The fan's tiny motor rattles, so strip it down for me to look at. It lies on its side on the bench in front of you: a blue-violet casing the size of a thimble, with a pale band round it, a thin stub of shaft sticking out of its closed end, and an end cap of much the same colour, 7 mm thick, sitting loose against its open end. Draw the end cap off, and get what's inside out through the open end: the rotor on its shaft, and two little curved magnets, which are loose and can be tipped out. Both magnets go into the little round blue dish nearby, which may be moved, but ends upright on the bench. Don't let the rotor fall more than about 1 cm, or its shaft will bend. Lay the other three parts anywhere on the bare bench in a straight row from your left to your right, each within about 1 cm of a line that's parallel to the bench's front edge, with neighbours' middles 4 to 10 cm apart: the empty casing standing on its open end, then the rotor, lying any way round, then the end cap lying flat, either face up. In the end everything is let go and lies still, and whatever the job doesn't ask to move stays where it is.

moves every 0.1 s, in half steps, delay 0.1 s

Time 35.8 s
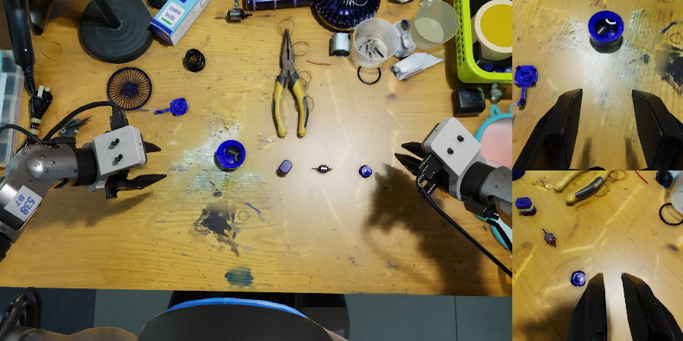C581 R552659282443567547564501577014e579601224 L465661278569571517525499403037e420610230

done
